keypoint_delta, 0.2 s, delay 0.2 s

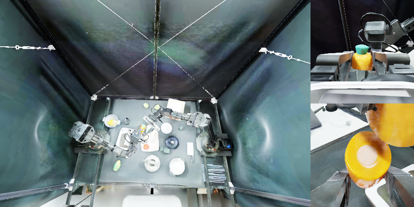R -63 1036 255, -65 8 -75, -76 0 66, 25. L -59 952 285, 45 5 89, 89 9 -46, 28. Camera 1238, 2 90 44, 100 -2 0

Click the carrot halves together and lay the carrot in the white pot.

R499496506493496505503495497 L502515491500492500513493496
